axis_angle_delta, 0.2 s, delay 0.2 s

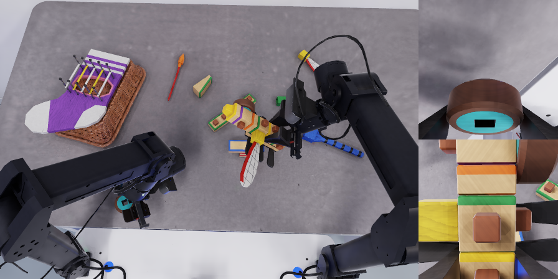R 289 -141 167, -3 71 -71, 97 -14 -19, 31. L 141 201 53, -19 46 -87, -92 -38 0, 51. Camera -12 -14 824, 39 1 -92, 3 -100 0

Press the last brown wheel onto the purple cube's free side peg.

right position: 0.0 0.0 0.0; rotation: 0.66 -0.53 0.54 0.1; gripper: 1.6
left position: 1.2 -3.8 2.3; rotation: -0.66 -0.25 0.71 17.9; gripper: 3.6
